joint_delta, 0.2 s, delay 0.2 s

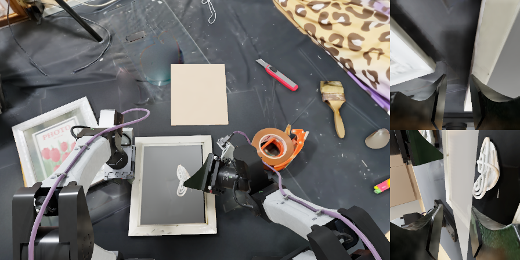R joints 27 89 25 28 -38 57, 227 28 81, 29 84 -46, 0 -48 -88, 35. L joints 1 100 58 -47 1 0, 254 233 27, 1 -1 -100, 2 -100 1, 32. Camera 64 22 827, 40 -1 -91, -2 -100 0

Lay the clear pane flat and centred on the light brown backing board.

R514464521452521519469 L504515482518495509499
